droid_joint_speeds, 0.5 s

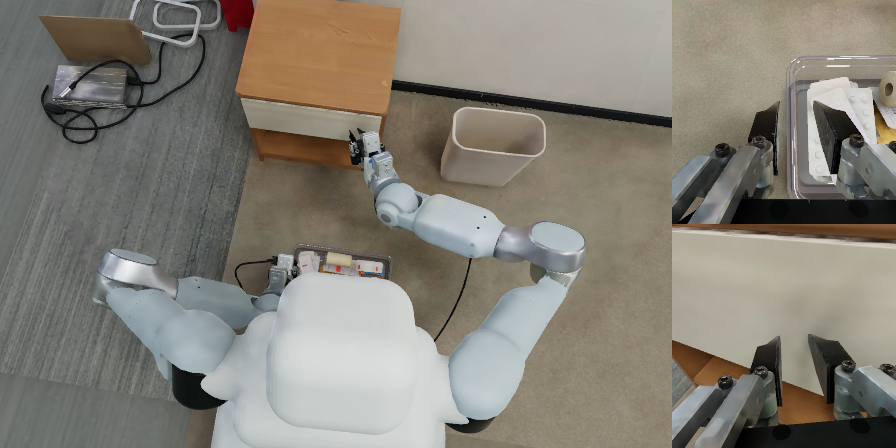R joints 4 55 -70 94 82 3 38, 638 9 365, 83 38 -41, 41 -91 -1, 22. L joints 26 -42 82 -106 -79 -21 -61, 325 164 113, 64 -3 -76, -4 -100 0, 25. Camera -5 9 1549, 30 2 -95, 10 -100 1

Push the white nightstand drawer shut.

[0.01, 0.03, 0.01, -0.08, 0.02, -0.01, -0.05, 0.79, 0.00, 0.00, 0.00, 0.00, 0.00, 0.00, 0.00, 0.76]
